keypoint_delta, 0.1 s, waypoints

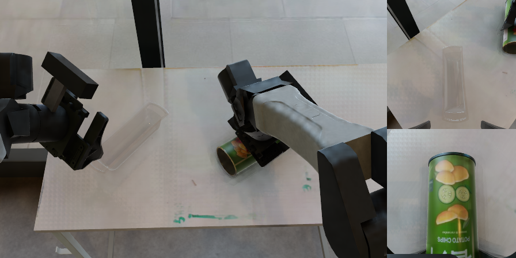R 127 739 412, 35 87 35, 54 11 -83, 67. L -197 630 357, 45 75 48, 74 -1 -67, 74. Camera 763, 0 85 52, 100 0 0

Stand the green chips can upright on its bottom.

R500486501505503489494500506 L500500500497501503503500497
